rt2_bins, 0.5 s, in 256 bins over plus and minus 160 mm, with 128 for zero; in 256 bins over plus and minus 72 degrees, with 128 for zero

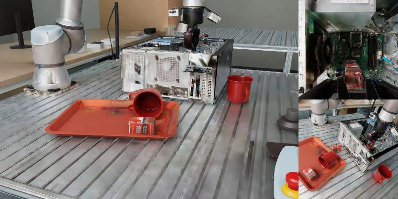R 532 159 147, 0 0 -100, 0 100 0, 38. Camera 796 -886 352, -36 87 -34, 92 38 0

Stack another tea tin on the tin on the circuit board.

0 128 128 128 129 128 128 86
